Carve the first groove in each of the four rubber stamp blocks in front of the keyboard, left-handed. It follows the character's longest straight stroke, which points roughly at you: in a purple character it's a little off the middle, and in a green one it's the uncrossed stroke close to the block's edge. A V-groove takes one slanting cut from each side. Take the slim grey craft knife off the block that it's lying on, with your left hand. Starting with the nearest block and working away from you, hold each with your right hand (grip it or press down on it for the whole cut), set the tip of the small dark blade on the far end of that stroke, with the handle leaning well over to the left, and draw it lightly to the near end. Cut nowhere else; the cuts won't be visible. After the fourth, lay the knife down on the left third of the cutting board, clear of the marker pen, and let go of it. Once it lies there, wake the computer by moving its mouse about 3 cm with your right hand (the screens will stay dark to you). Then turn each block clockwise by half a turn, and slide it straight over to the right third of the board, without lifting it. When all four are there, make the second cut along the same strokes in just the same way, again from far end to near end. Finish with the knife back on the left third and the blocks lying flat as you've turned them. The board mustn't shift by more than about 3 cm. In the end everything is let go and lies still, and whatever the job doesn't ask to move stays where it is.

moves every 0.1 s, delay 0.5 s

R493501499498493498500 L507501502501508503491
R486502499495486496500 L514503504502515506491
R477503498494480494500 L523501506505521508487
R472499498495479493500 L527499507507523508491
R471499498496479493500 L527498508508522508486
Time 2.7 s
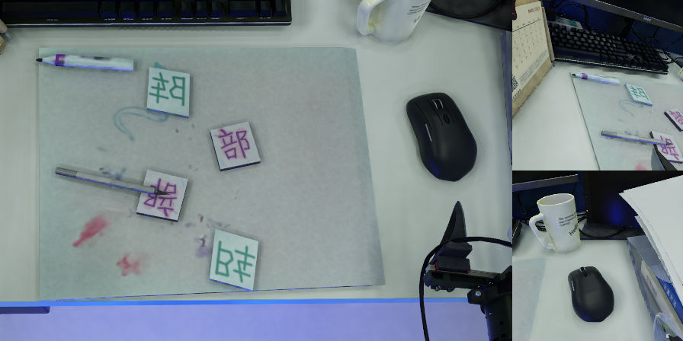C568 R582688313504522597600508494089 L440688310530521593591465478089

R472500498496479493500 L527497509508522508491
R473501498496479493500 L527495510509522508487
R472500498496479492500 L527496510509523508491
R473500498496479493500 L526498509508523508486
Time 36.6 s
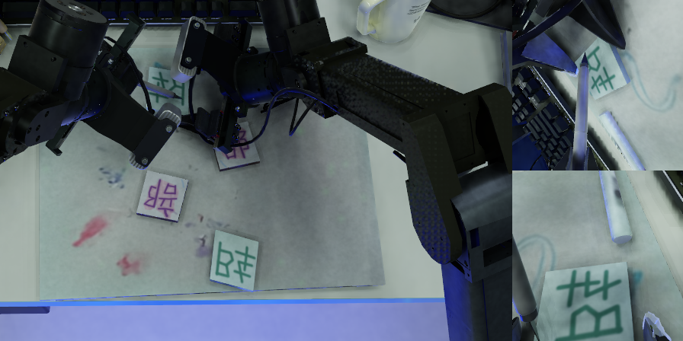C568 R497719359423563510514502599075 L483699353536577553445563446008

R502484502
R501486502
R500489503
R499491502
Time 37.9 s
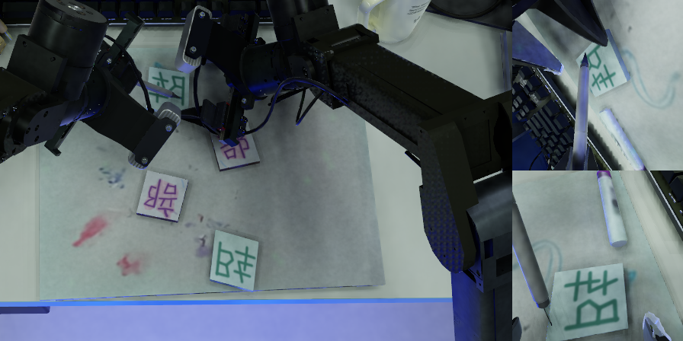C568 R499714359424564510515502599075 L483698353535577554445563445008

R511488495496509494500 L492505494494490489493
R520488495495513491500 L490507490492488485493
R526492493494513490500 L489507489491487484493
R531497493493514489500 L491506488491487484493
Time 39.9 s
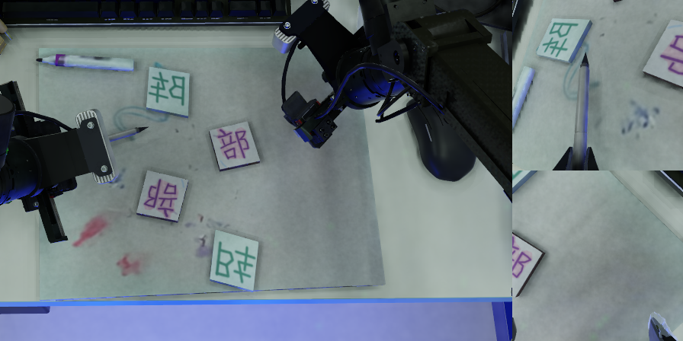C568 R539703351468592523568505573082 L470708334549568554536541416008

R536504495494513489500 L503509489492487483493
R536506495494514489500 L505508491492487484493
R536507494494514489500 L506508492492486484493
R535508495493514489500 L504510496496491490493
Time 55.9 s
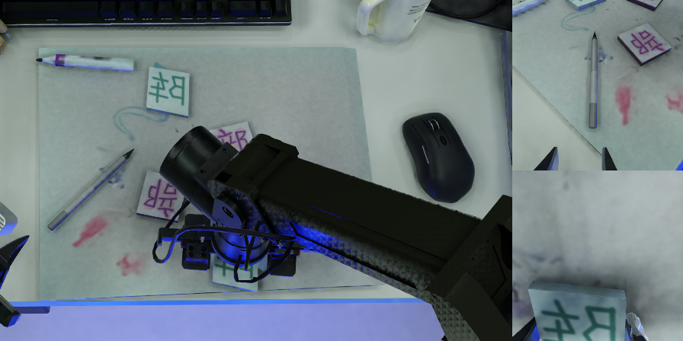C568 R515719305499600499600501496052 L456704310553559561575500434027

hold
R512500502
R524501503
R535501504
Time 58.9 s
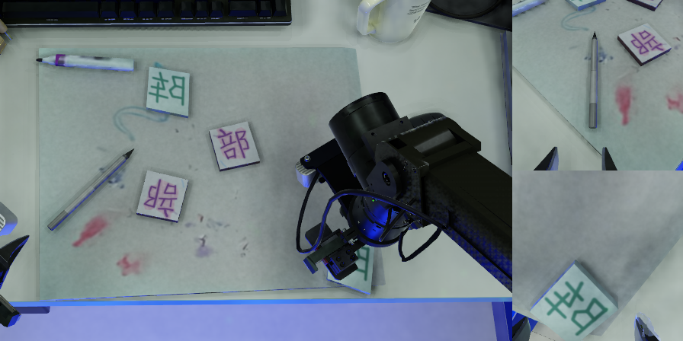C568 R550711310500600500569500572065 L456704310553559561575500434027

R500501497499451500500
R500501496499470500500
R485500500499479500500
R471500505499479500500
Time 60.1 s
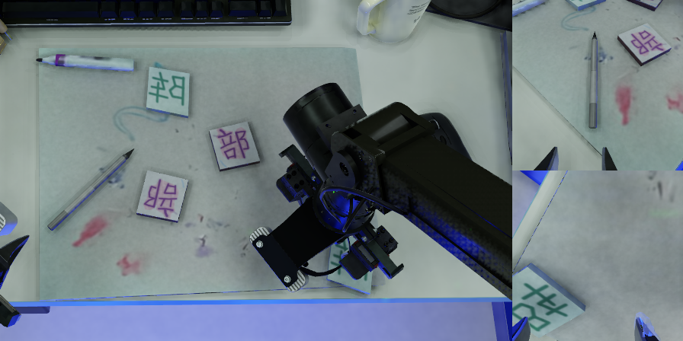C568 R537711315501600502433499574065 L456704310553559561575500434027

R478502502497490499500
R480502502497491499500
R473502504497488499500
R464502506498485500500
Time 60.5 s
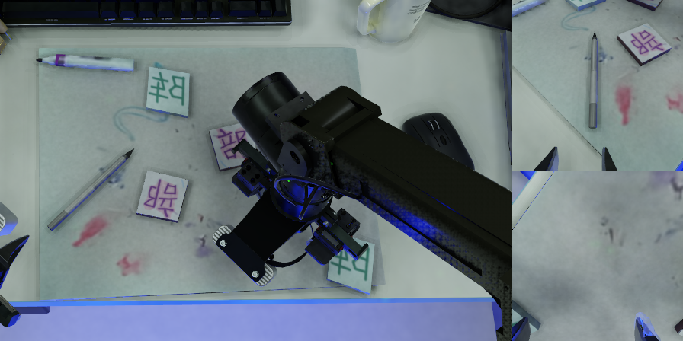C568 R526711318501600502423500564065 L456704310553559561575500434027

R478502501498490499500
R481502501498490499500
R480502503498489499500
R477503503498488499500
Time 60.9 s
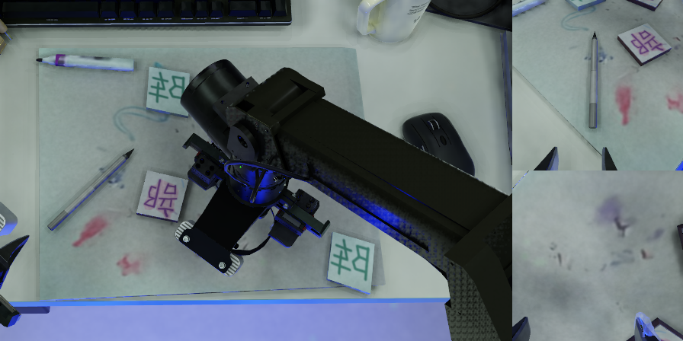C568 R515712321502600502415500553065 L456704310553559561575500434027

R481502501497490499500
R489502499497493499500
R492502499498493499500
R492502498498493499500
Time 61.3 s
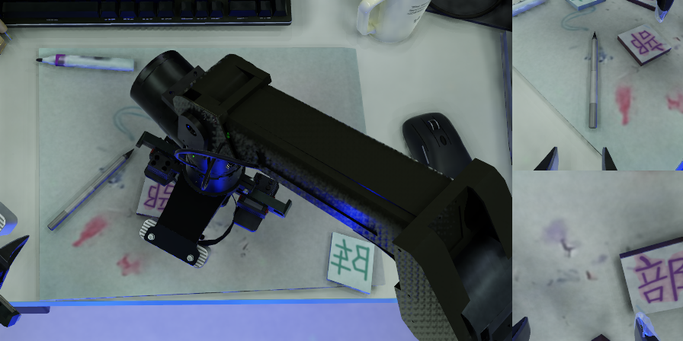C568 R505712324501600502409500541065 L456704310553559561575500434027

R492502498498492500500
R494501498498493499500
R494501499498494499500
R494502498498494499500
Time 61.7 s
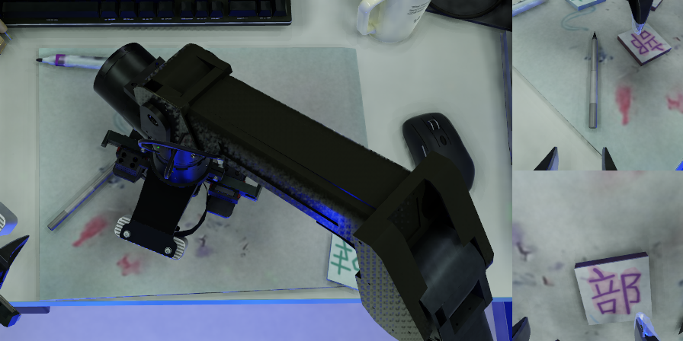C568 R499713326502600502405501533065 L456704310553559561575500434027

R494502498498493499500
R497501498498495499500
R499501497498497499500
R501501497
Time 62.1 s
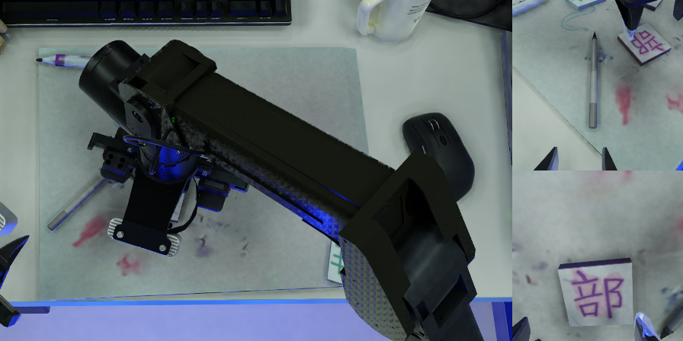C568 R495713327502600502403501525065 L456704310553559561575500434027

R502501497
R502501497
R502501497
R501501497
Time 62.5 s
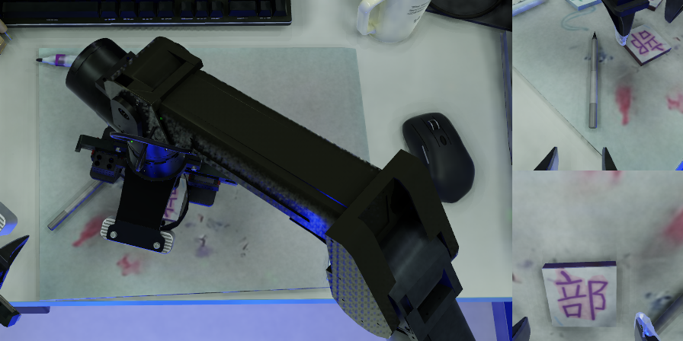C568 R493713327502600502402502520065 L456704310553559561575500434027

R500501498
hold
hold
hold
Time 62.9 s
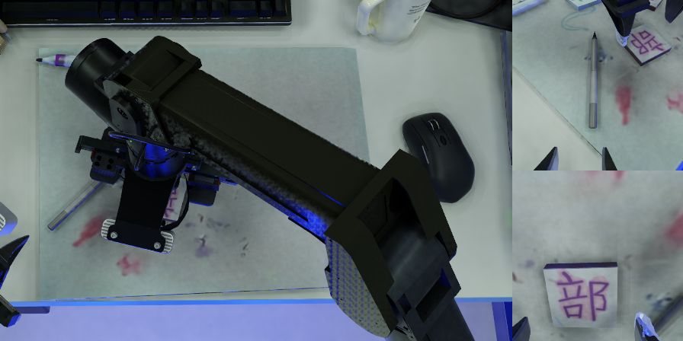C568 R493713327503600501402503520065 L456704310553559561575500434027

hold
hold
R500505500
R500508500500500501500
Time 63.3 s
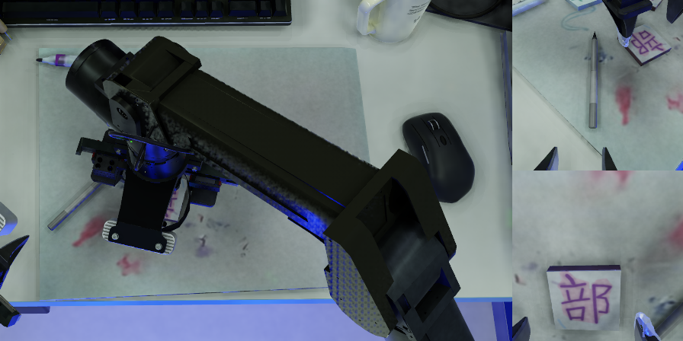C568 R493713326503600500402503519065 L456704310553559561575500434027

R500510500
R499508501
R499506502
R500507501501500501500
R500509501
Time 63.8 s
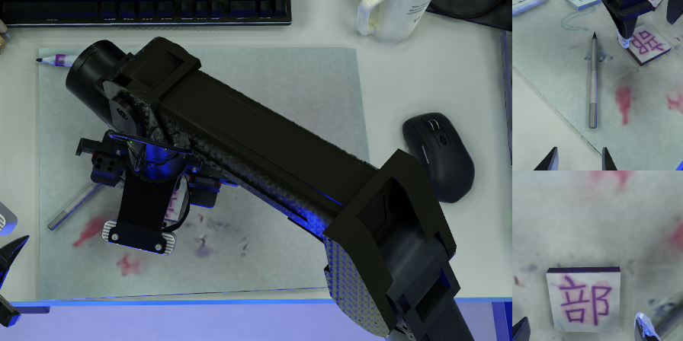C568 R494715326503600500402503519065 L456704310553559561575500434027

R500506502
R499502502
hold
hold
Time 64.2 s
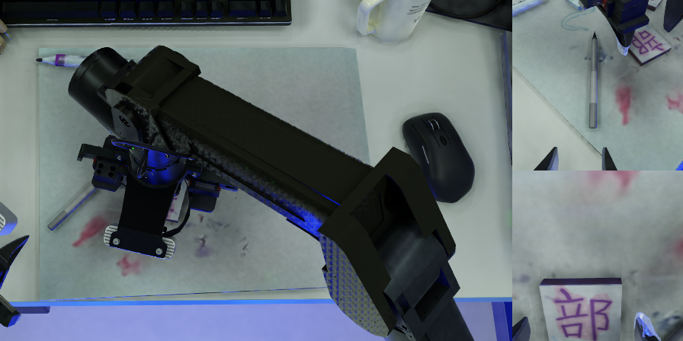C568 R493717326502600500402502519065 L456704310553559561575500434027

hold
R500501501501500501478
R500500501501500501478
R501499501501500500486
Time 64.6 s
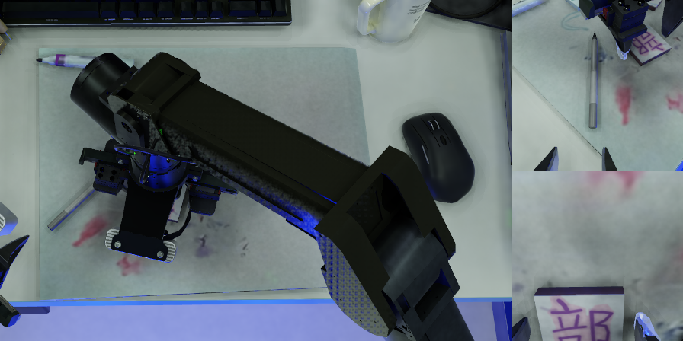C568 R493719326502600500402502519065 L456704310553559561575500434027

R501499501500500500494
R501499501500500500494
R501499501500500500494
R500499500500524500504
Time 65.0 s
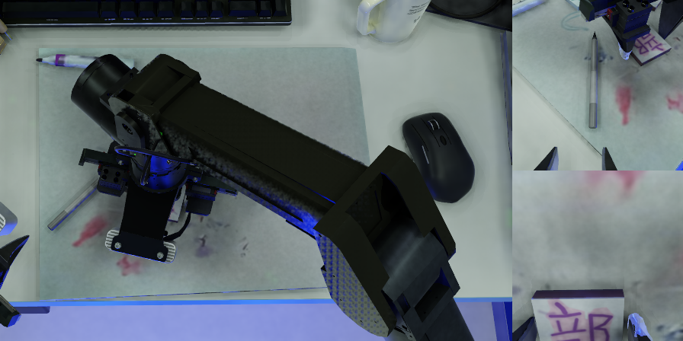C568 R493719326501600501402501519049 L456704310553559561575500434027

R500499500500548500500
R500499500499564500500
R500500500499567501500
R499499501499568501500
R499500501500569501500
R498500501500569501500
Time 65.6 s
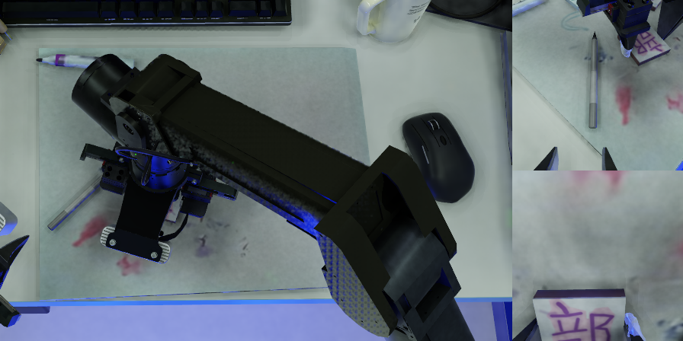C568 R494719326501600500409501542049 L456704310553559561575500434027

R498500501500569501500
R498500501500569501500
R498500501499569501500
R498500501499568501500
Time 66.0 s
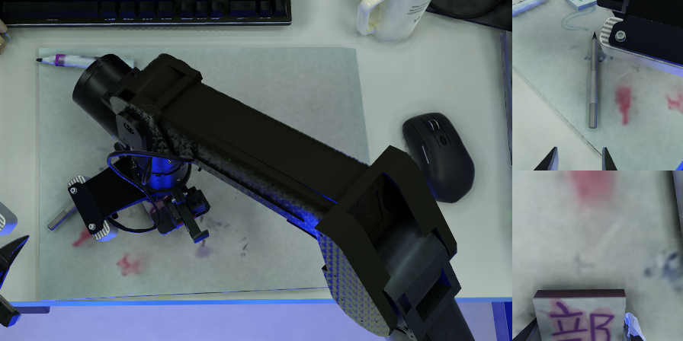C568 R495719325502600499469501595049 L456704310553559561575500434027

R498500501500568501500
R498500501500569501500
R497501501499569501500
R497501500500551501500
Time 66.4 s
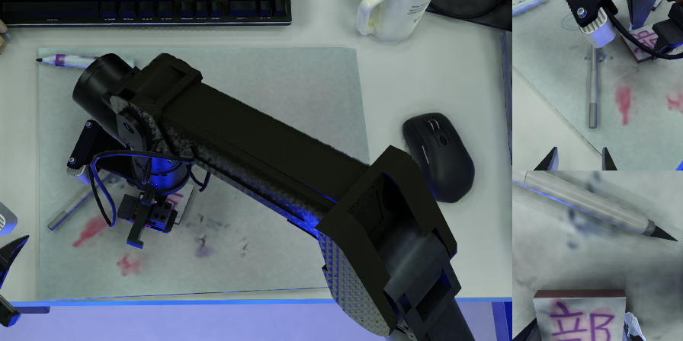C568 R495719324501600499549501587049 L456704310553559561575500434027

R498501501500533501500
R498500501500516501514
R498500501500507501500
R498500501500502501496
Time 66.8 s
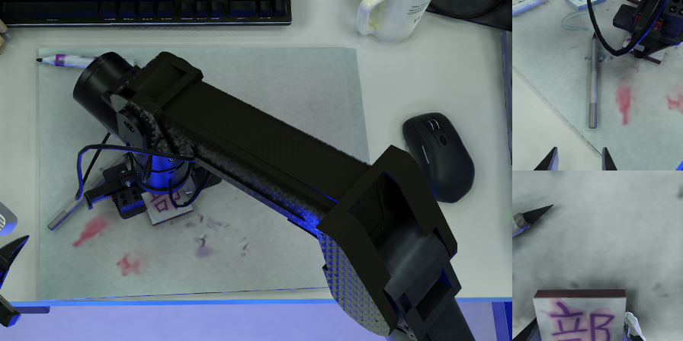C568 R494719324500600499597501523049 L456704310553559561575500434027

R498500501501501500489
R498500501501501500493
hold
R499500501
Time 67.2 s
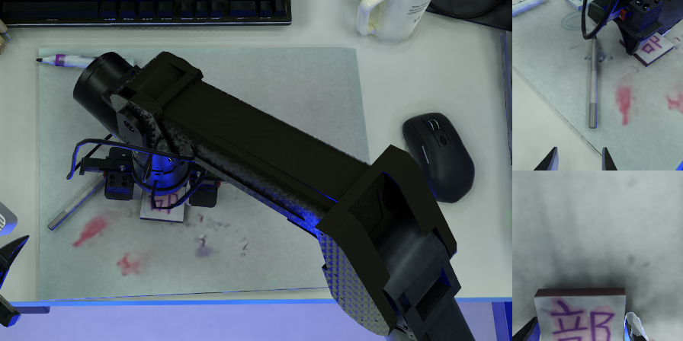C568 R494719324499600498600501495061 L456704310553559561575500434027

hold
hold
hold
hold
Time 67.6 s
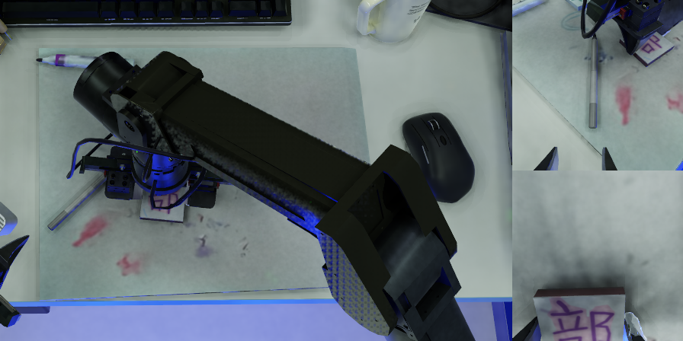C568 R494719324499600498600501494051 L456704310553559561575500434027

R513500500
R526501500
R538500500
R541500502
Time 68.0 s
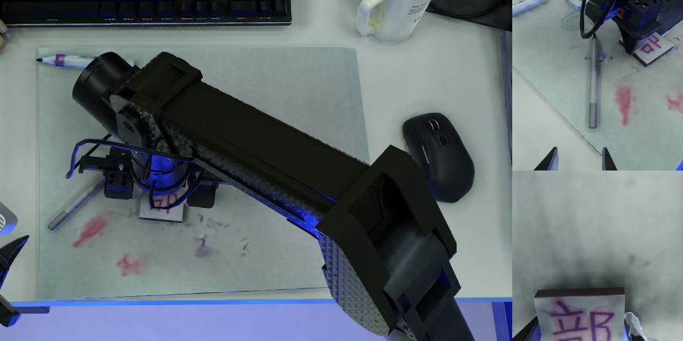C568 R493719324499600499600501494051 L456705310553559561575500434027

R534500501
R534500501
R537499501
R534499501
R534500502
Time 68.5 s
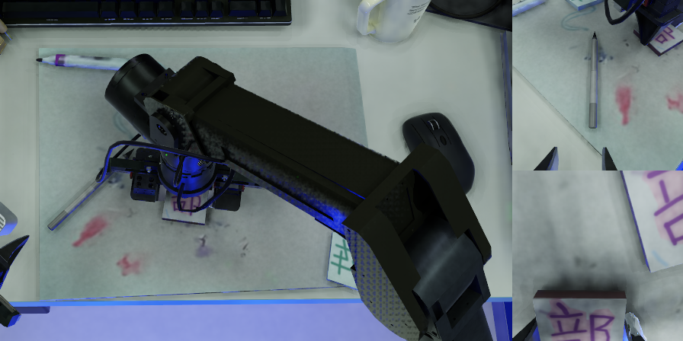C568 R504719324499600499600501493051 L456705310553559561575500434027

R536500500
R529499500
R526500501
R524500501
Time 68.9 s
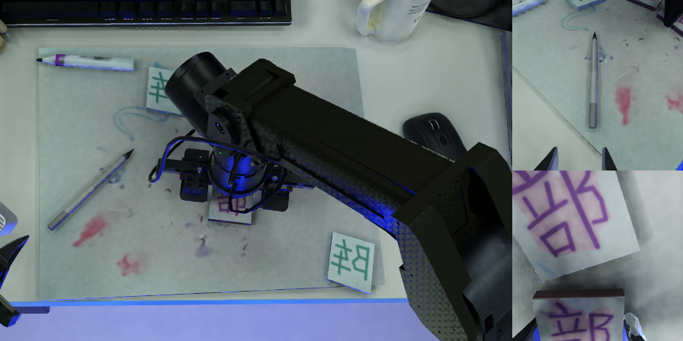C568 R517719325499600499600501492050 L456705310553559561575500434027

R518499500
R508499499
R501498498500498500512
R500496498500499500512
